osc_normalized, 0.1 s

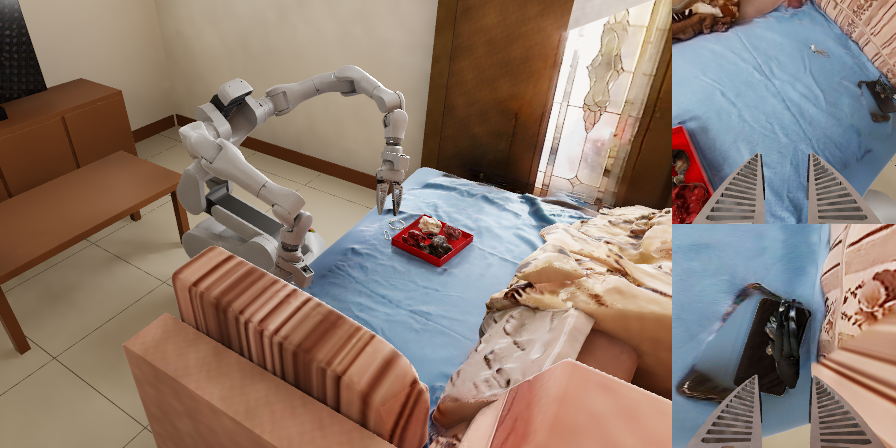R 511 -422 111, -10 -24 -96, -9 -96 25, 58. L 616 108 244, 23 -50 -84, -62 -74 27, 52. Camera 1319 -1300 1257, -46 69 -56, 83 55 0

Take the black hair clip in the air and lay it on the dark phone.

[0.003, 0.002, 0.031, 0.000, 0.000, 0.000, 0.02, 0.000, 0.000, 0.000, 0.000, 0.000, 0.000, 0.10]
